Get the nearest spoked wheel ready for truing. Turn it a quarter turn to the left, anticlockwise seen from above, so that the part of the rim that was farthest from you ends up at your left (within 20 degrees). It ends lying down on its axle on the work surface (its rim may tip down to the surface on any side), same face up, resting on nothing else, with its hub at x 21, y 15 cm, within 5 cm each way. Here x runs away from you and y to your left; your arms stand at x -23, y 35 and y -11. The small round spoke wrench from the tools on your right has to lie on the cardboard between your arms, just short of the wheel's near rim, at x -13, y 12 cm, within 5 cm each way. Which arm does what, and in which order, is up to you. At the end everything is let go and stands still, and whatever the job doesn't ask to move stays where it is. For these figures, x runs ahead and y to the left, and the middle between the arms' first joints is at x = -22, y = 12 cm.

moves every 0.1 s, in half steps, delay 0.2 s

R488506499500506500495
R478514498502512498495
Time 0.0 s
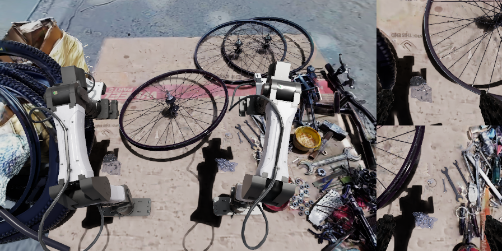C557 R558651370497588547600504499093 L421653364500590544600498504094

R456526499504524496487
R444528494510538495489
R440524495515550493482
R446524500519558493488
R475512506516554495493
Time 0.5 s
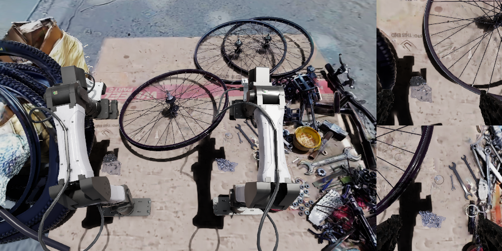C557 R546658368500589545600502495075 L421653364500590544600498504094

R477514506518558495488
R471516506519560493488
R474518502514548495493
R470526504512552495492
R470530504515558493492
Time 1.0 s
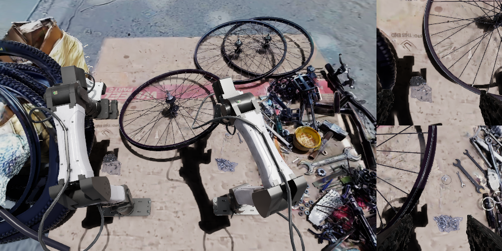C557 R533664368515586549596500471056 L421653364500590544600498504094

R474526502513546491500
R472530498511548491500
R480526494511550491500
R482522495511546489500
R481516492511540489500
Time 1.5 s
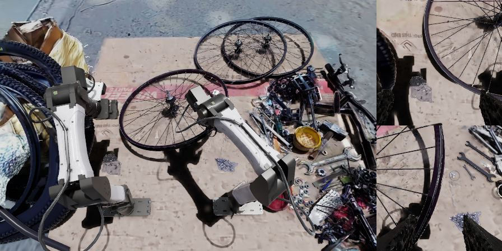C557 R524670369526584548587501451050 L421653364500590544600498504094

R491502493513538491500
R494496494511532491500
R498496494509528491500
R505494492507524489500
R509490493505518488500
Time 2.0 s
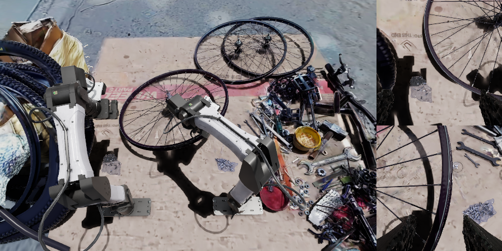C557 R516676369535582545577502437050 L421653364500590544600498504094

R511490493505514486500
R511490493505514486500
R507492492503514486500
R505492492503514486500
R511490493503510486500
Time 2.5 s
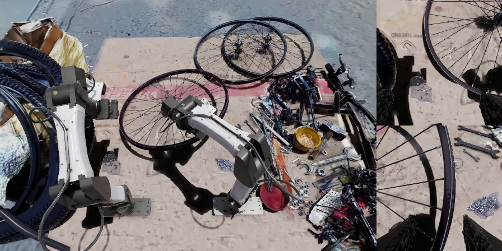C557 R514678368538582543572503431050 L421653364500590544600498504094

R517486493503506486500
R523484494501504486500
R523484494501504484500
R523484494501504484500
R523484494501504486500
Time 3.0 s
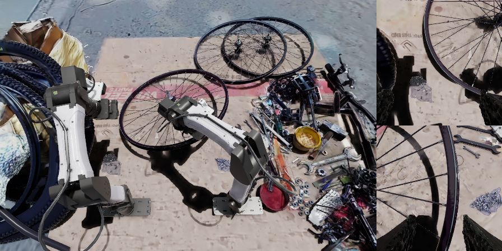C557 R512678368539582543570504428050 L421653364500590544600498504094

R519486493499502488500
R515492493499500490500
R508496495499500492500
R504500496
hold
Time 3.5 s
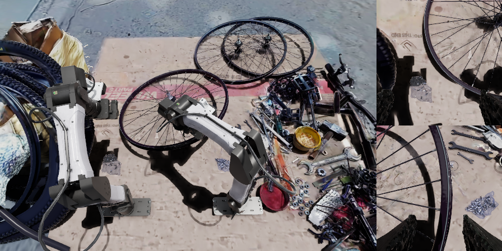C557 R515676368545578543569500428050 L421653364500590544600498504094

hold
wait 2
R508510505
R517518509498500502500
R527534516
R531542518
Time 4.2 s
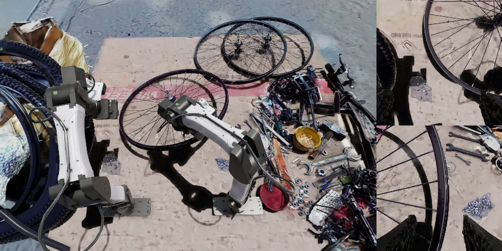C557 R515677368546578542569499427050 L421653364500590544600498504094

R525536518
R515524519502496506500
R511518519503494508500
R511516517503496508500
R511516513504496506500
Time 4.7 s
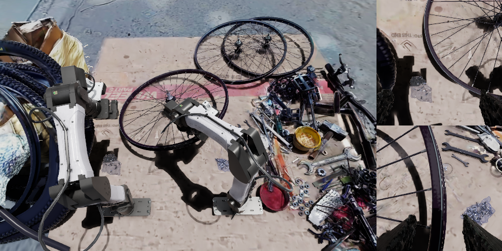C557 R520684370548578540568495427050 L421653364500590544600498504094

R509512511504496506500
R509512509504496506500
R511512511504496506500
R511512511504496506500
R509508509504498506500
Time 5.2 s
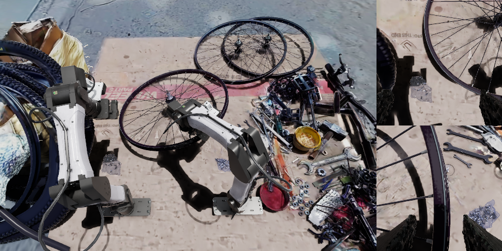C557 R522687372548578540568495427050 L421653364500590544600498504094

R506504506504498506500
R504500504504498506500
R504500502504496506500
R506500502502496506500
R506500500502498506500
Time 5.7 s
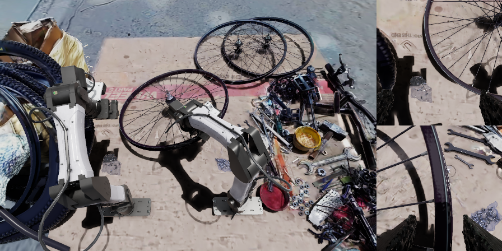C557 R522688373548578540568496427050 L421653364500590544600498504094

hold
hold
R496504500
R498504500
hold
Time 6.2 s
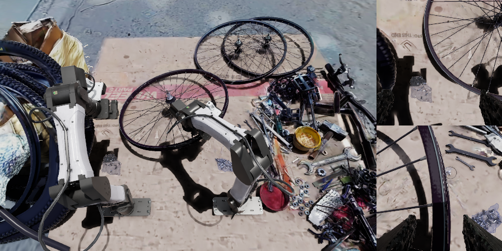C557 R523688373546579542569498428050 L421653364500590544600498504094

hold
hold
hold
R500500498500500500460
R500500498500500500460
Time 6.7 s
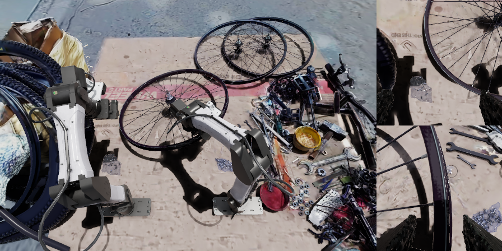C557 R523688373545579541569498428041 L421653364500590544600498504094

R500500498500500500468
R494498502502498500481
R490498497500498502482
R490498497500498502482
R490498497
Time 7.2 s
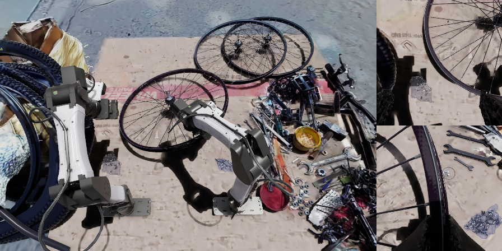C557 R524688373547579540568497427018 L421653364500590544600498504094

R502500504500492502490
R511502509500488502490
R539512513502478504490
R561518517502472506490
R574524522501464508490
R580526530499462508490
R573526538502462506490
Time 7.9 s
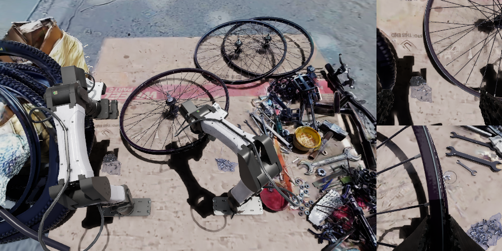C557 R532692374539580546575502433018 L421653364500590544600498504094

R568518554502460500490
R567510565500456494490
R561502563501458490490
R561500569499456486490
R558504575499456486490
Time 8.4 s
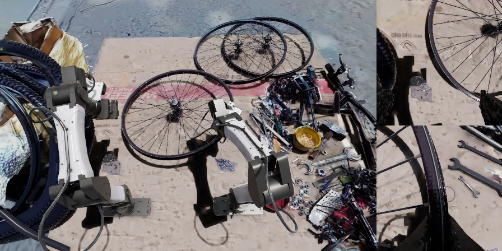C557 R545695383523582553588507452018 L421653364500590544600498504094

R550506572497460486490
R548502582497458486490
R545492592501456486490
R539488589503460488490
R533488593505458486490
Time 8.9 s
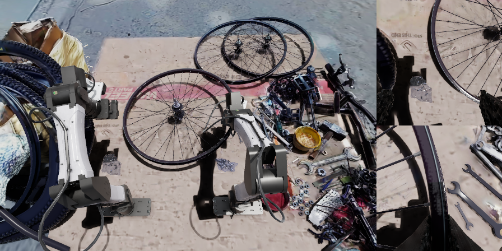C557 R552698394515583554596502471017 L421653364500590544600498504094

R530490597505458486490
R527492588503462488490
R519494592505460488490
R509496595505460490490
R505498587505464490490
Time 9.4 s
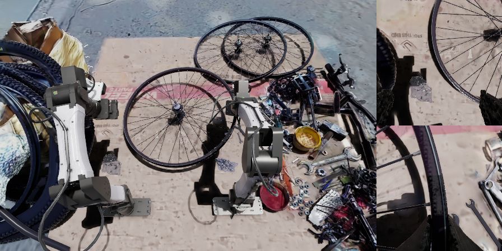C557 R553697410505582557600496497016 L421653364500590544600498504094

R495500588505462492490
R487504587502462494490
R486508577502466498490
R478512578502464498490
R472514578500462498490
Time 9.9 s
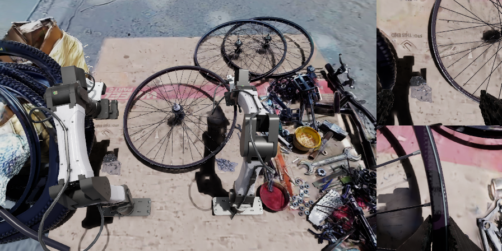C557 R551695424498581559598489518015 L421653364500590544600498504094

R475516568500466498490
R466518570500464498490
R456518569500460496490
R461522559498464498490
R449522558500462496490
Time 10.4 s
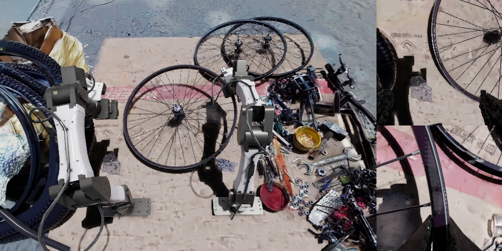C557 R546693437490580560592485536015 L421653364500590544600498504094

R442524554500460496490
R450532544496468496490
R449530538498468494490
R453530530499472492490
R451526530501472490490
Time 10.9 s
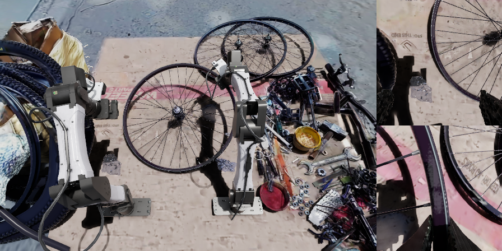C557 R537690447481577561582478553015 L421653364500590544600498504094

R458526525501474492490
R456524525503472492490
R456520527505470492490
R454518528505470492490
R456518527507470492490
